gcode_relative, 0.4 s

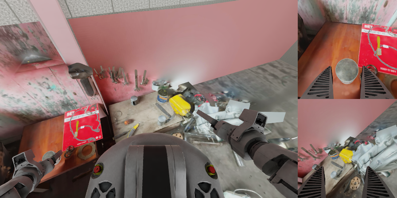R 340 -260 343, 77 3 -63, -28 -88 -38, 119. L 222 546 135, 53 36 -77, 56 -83 0, 87. Base. Camera 50 25 826, 64 0 -77, 0 -100 0

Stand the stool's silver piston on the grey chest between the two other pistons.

T2 G91 G1 X2.9 Y0.1 Z0.6 A0.0 B-0.1 C-0.1 S88.1
